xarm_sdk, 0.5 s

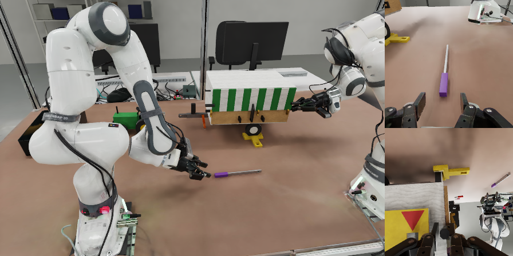R 442 -389 184, 4 95 -31, -100 5 3, 16. L 166 126 49, 5 -87 -48, -100 -5 -1, 54. Camera -546 287 723, 84 -11 -53, -13 -99 1
right.set_servo_cartesian([441.6, -389.5, 183.8, 174.4, 72.0, -98.2])
right.set_gripper_position(166)
left.set_servo_cartesian([165.5, 126.2, 48.5, -179.1, -61.2, -87.8])
left.set_gripper_position(548)

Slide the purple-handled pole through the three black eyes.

right.set_servo_cartesian([443.6, -388.9, 182.8, 175.1, 71.9, -97.8])
left.set_servo_cartesian([167.1, 121.2, 48.6, -180.7, -61.6, -85.8])
left.set_gripper_position(553)
